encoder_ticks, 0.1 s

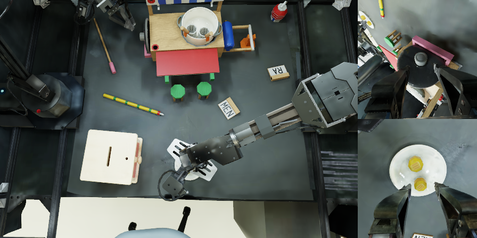R joints 22 36 -12 0 64 -31, -193 -6 33, -1 3 -100, 58 82 2, 37. L joints 67 14 20 135 -81 70, 235 196 127, -52 -54 -66, 77 5 -64, 39. Camera -239 26 818, 22 1 -97, 2 -100 -1
2302,2453,1906,2046,2780,1695,37,2808,2213,2271,3582,1121,2842,39

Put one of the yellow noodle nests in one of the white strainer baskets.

2302,2467,1912,2043,2781,1693,38,2808,2213,2271,3582,1121,2842,39
